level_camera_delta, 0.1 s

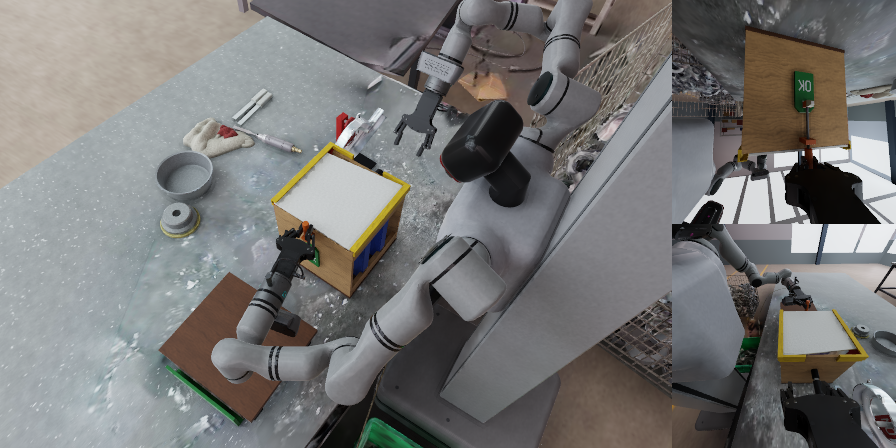R 182 818 782, -38 77 -52, -81 0 59, 59. L -65 841 548, 36 5 93, -93 1 36, 14. Camera 1090, 0 83 56, 100 0 0

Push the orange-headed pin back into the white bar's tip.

R500500500500500500501 L500507500500500500486
